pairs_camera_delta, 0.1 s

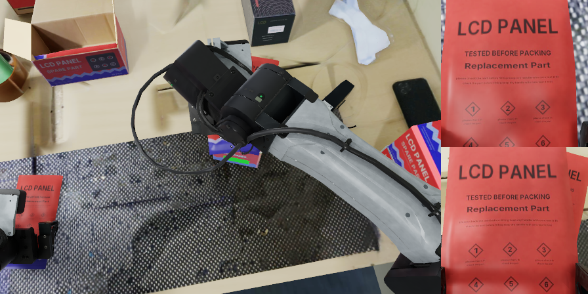R 20 -71 622, 0 -21 98, 99 -10 -2, 88. L -379 155 729, 1 -22 98, 100 2 -1, 97. Camera 747, 0 -38 -93

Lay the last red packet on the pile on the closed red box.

R: position x=+19 y=-30 z=-3 rotation rx=+4.3 ry=+1.2 rz=+14.3 grip=-19 | L: grip=+1
